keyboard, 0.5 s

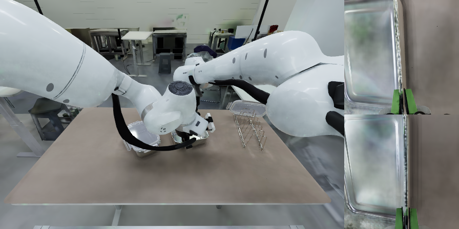R 129 513 606, 7 97 -23, -26 24 93, 6. L 75 509 465, 14 95 28, 25 24 -94, 6. Camera 566, 2 60 80, 100 -3 0

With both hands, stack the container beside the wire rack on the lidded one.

R> a16 r71 s11 e12 x6 L> a44 r71 w4 e12 x6
